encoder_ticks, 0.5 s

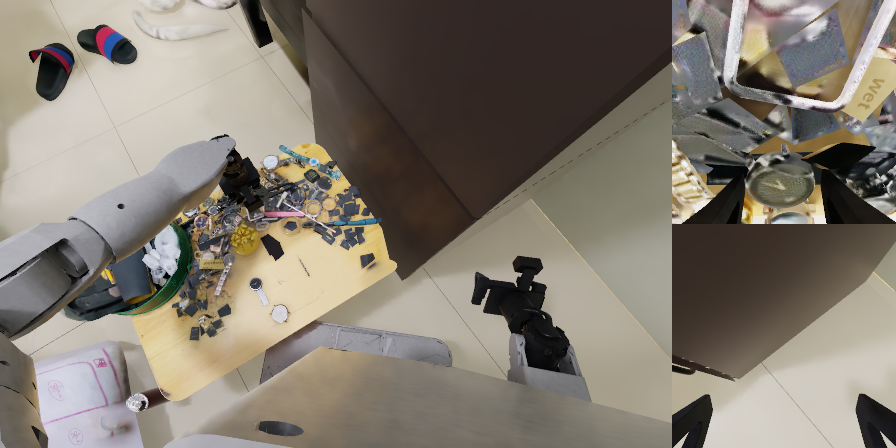R joints 40 -5 -6 119 -5 -37 3, 325 -279 127, 68 -1 -73, 0 -100 1, 89. L joints 23 47 -53 -73 -55 -22 56, 512 383 13, 6 6 -100, -66 75 0, 47. Torso joints -555. Base. Head 9 72. Camera 153 68 878, 32 4 -95, 14 -99 0
2506,1988,1985,3403,1994,1633,2082,89,2306,2585,1442,1222,1424,1797,2682,47,-555,0,0,2048,2146,2866

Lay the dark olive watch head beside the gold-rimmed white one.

2506,1988,1985,3403,1994,1633,2082,89,2307,2584,1442,1223,1423,1796,2681,41,-555,0,0,2048,2146,2866
